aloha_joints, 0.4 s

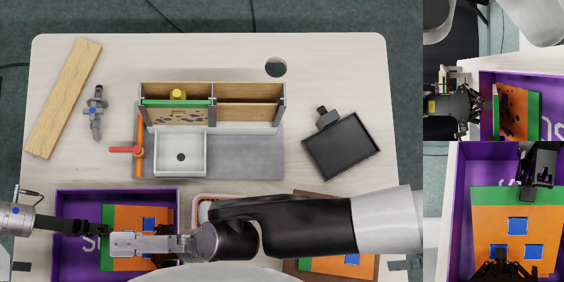R joints 52 21 -108 -101 50 36 -5, 194 115 56, 0 56 -83, 100 0 0, 0. L joints -52 64 109 -80 77 -33 44, 225 200 89, -10 -86 -50, -1 50 -87, 8. Camera 145 -1 1092, 25 0 -97, -1 -100 0
[-0.900, 1.121, 1.910, -1.397, 1.336, -0.571, 0.776, 0.12, 0.912, 0.372, -1.877, -1.755, 0.864, 0.626, -0.089, 0.00]

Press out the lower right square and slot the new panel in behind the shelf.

[-0.900, 1.121, 1.910, -1.397, 1.339, -0.571, 0.776, 0.00, 0.898, 0.347, -1.886, -1.718, 0.854, 0.609, -0.085, 0.00]
